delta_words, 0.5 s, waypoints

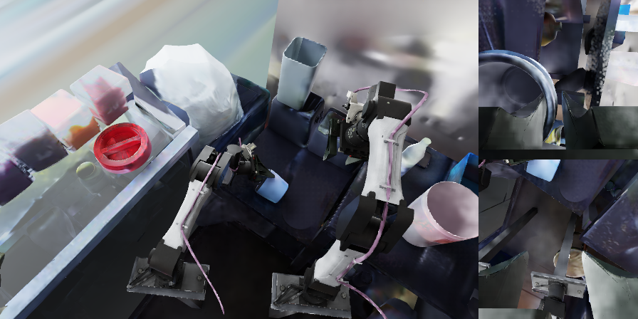R 300 704 431, -16 94 30, 98 19 -8, 67. L 158 1064 557, 97 21 12, 21 -98 -1, 18. Camera 1181, 2 86 51, 100 -2 0

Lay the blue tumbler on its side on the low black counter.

R left 27 down 127 away 75 tipnear 6 cw 2 tipleft 20 close 1 L left 32 down 12 away 13 tipnear 1 tipleft 1 open 14
